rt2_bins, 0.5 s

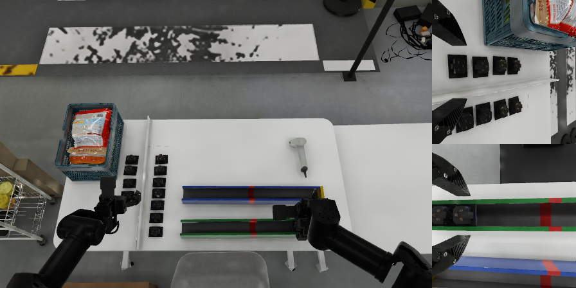R 352 -300 69, 1 0 -100, 100 -4 1, 72. L 515 370 68, 61 -5 -79, -7 -100 0, 90. Camera 70 6 1362, 45 0 -90, -4 -100 -1

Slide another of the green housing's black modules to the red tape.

0 128 126 130 128 128 128 59 109 85 136 129 128 94 0
